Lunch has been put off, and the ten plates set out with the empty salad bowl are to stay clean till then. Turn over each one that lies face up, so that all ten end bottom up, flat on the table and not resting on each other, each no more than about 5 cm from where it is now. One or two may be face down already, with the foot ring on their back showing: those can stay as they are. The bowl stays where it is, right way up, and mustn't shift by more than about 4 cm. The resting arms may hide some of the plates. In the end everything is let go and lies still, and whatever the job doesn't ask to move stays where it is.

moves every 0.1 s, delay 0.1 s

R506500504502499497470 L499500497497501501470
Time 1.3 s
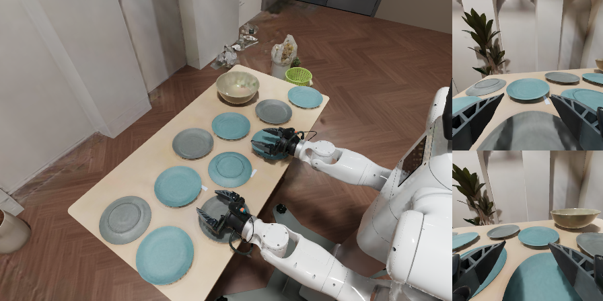C550 R532686430417514555556509582085e652663348 L483687353422514560562505579085e596662268

R512500508505499493470 L499500494495502501470
R526500517510498487483 L497499487489504503483
R536500523513496482500 L496499481485506505500
R548500532516494478500 L493497473480509507500
R553499535518492476500 L493498469475511508500
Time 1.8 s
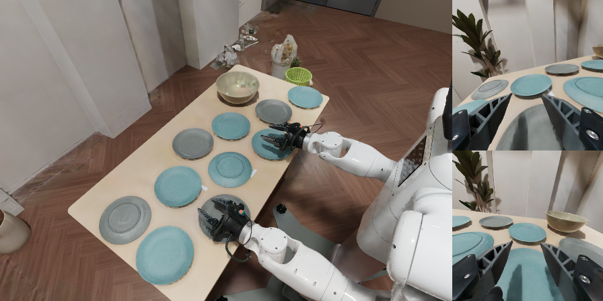C550 R543686438419523553551485584056e661660355 L482688347426522563567522571055e593660260

R557499538517491476500 L490496462474512510500
R557500538516491478500 L491497459474514510500
R558500539515491479500 L489498455475515510500
R558501537513491480500 L489497454476515510500
R559502538513491480500 L489498454476515510500
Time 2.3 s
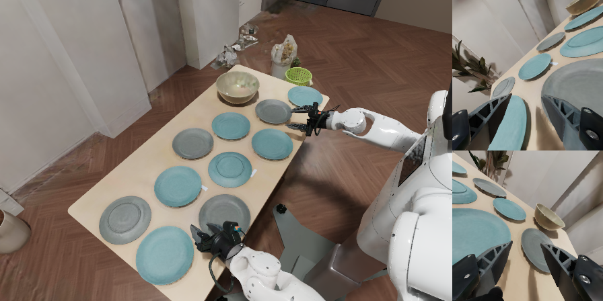C550 R574685459423540549521443579056e683647372 L477687325438541566573561530055e580649236

R560504538513490480500 L489498455477516510500
R559505539512489480500 L489499455477518510500
R560505540512489480500 L488501454477518510500
R559504541512487479500 L488502457477519510500
R559506540512486478500 L488504460477521510500
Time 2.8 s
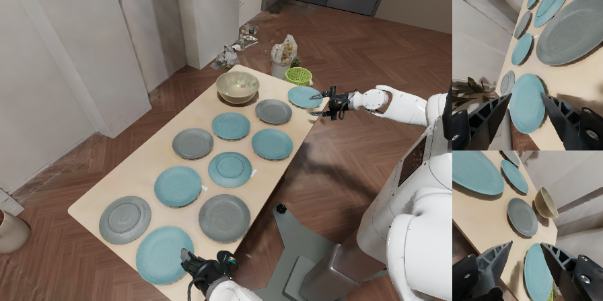C550 R603685478429555544482425564056e694630385 L472686304451558565561576478055e569632221

R555506541513485478500 L488505466480519509500
R552507540512484479500 L488506471483517508500
R540508537509487483500 L489509483488513506500
R530509534507490487500 L487511491491509504500
R513509523504494493500 L492510499496505502500
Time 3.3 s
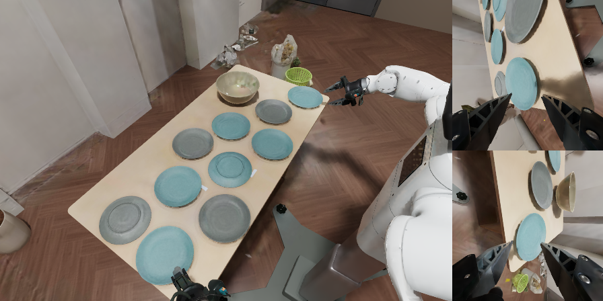C550 R625690496438569538444427539056e693619397 L466690292460569560539572443055e560622217

R502508517502499497500 L494506503
R497504508 L498504503
R498500504 L499500501
R500499502
hold
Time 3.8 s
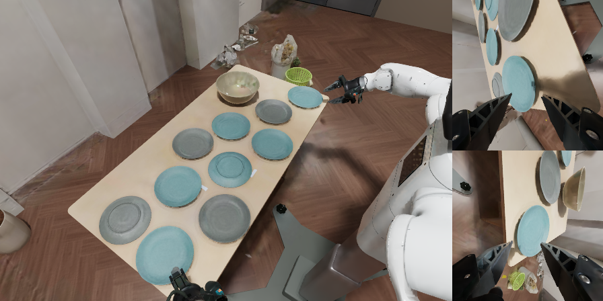C550 R625692500439570539442428538056e690617403 L465692293461569561538572442055e557622218

hold
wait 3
R498503501500500500474 L499503502499500500475
R497507502500500500474 L498507503500500500475
R495515505500500500487 L497516506500500500487
R493520507 L496522509
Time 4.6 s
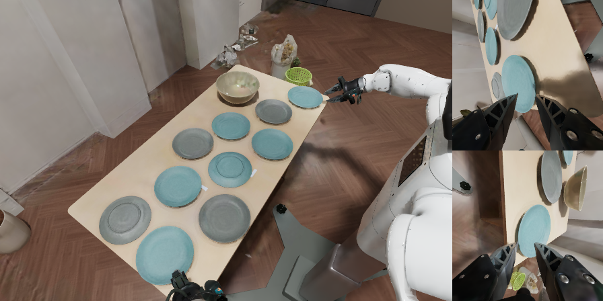C550 R625696501440570539441428538031e688618404 L464695294460569560538572442031e555623219

R490518509 L495521512
R488514510 L494518512
R488506509 L495510510
R489501506 L495504508
R493499503 L497502504
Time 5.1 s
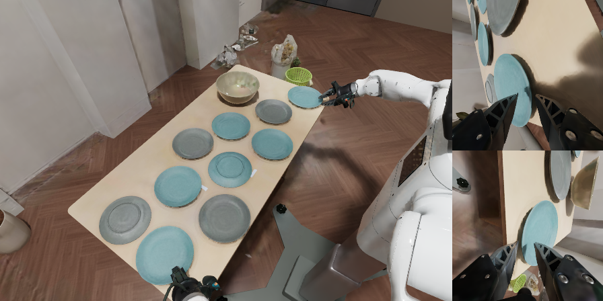C550 R621702504440570539441428538031e682622408 L461702299460569560537572442031e552627223

R497501500 L500502502
R499502499 L501502500
R500502498 L501502500
R500501498 L501502500
R500501498 L502502500
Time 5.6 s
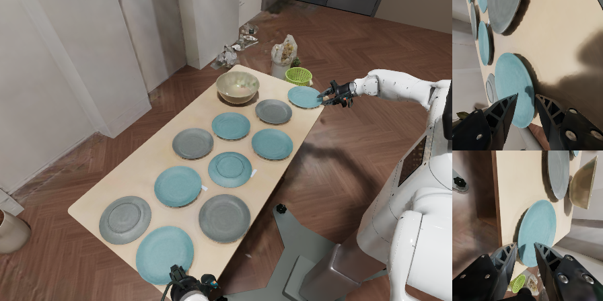C550 R620702505440569539442428537031e681622409 L461702299460569560537572442031e551628223

R499501498 L501502500
R499501498
hold
hold
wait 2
R500500500500500500470 L501500500500500500470
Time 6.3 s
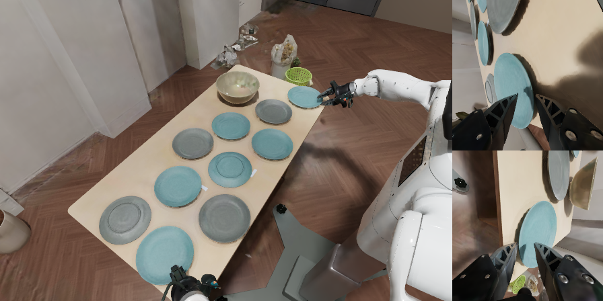C550 R620702504440570539442428538031e681622408 L461702299460569560538572442031e551628224

R500500500500500500470 L501500500500500500470
R500500500500500500484 L500500501500500500485
hold
hold
hold
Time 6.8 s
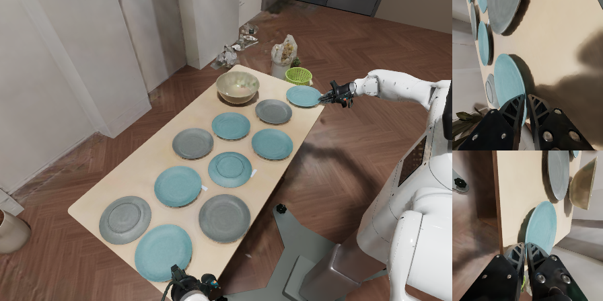C550 R620702504439569539442428538004e682622408 L461702300460569560538572442005e552628223

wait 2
R500493500500500501497 L501494499501500500496
R500486500501501502497 L501486499502499500496
R498482495496510512497 L504481502513490496496
R496483489490519522498 L508480506523481492497
R494485484483525530498 L514480510531475484498
R491484482478528536498 L514477513537471479498
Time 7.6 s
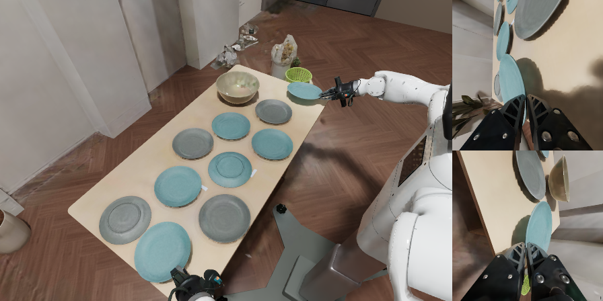C550 R618694503432558546469422554003e686624402 L464695301454559567555578469003e559631222

R488478485476528539498 L511473513539472477498
R487474487474526540498 L510470514540474476498
R487470491473523540498 L504466512540476475498
R488468494473521541498 L503466511541479474498
R490468500471520540498 L498467508540480472498
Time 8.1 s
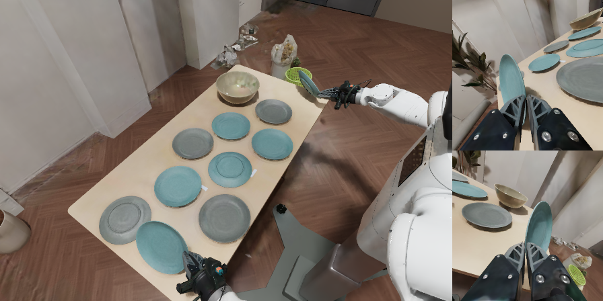C550 R612680496426530560554473580003e686640384 L470681309440530574580526554003e580646232

R491470502468519539498 L496469506539481469498
R492472507467518538498 L491471505537482468498
R494476511466517538498 L487475503536483467498
R497481516465517538498 L483480500537483466498
R498484518466517538498 L480484498537482466498
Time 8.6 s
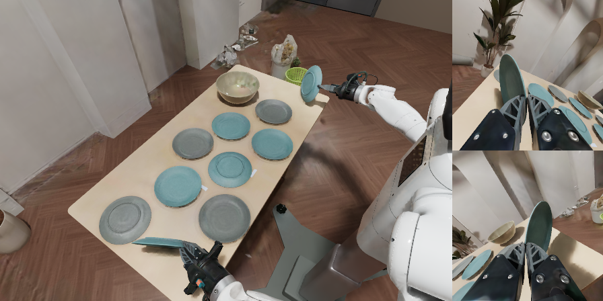C550 R610672498430524567566555550003e674652377 L468672311433523571550444566003e588656248

R500489520468516537498 L479489496536483468498
R501493520469515537498 L478492494536484471498
R501498518475513531498e462507510 L480499493531486476498e487506538
R499501515481511526498e479502508 L483503494525488481498e490501514
R502510509489506514498 L492513495512494488498
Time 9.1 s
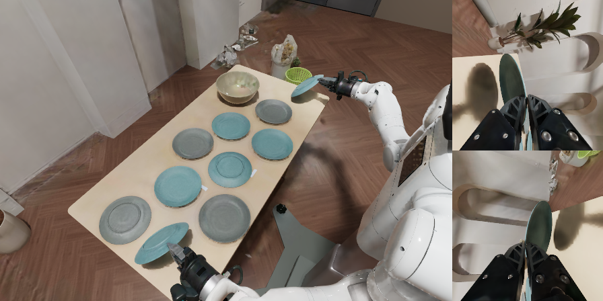C550 R611671506435521573523597492003e652661379 L459671310427521565492403522003e585664276

R501511505496503506498 L496512497505497496498
R501506502 L498507497e501499488
R500502501e506499501 L498503497e501499487
R500502501e507499501 L500502498
R501502500 L500502498
